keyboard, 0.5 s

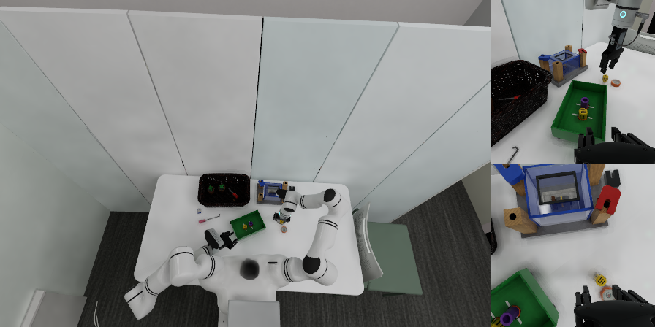R 213 1386 448, 0 100 9, 98 2 -18, 37. L -43 1351 344, 62 61 50, 63 0 -78, 29. Camera 1462, 1 86 50, 100 -1 0

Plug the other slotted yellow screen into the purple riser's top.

R> d12 f5 w1 i1 q3 l1 L> x1
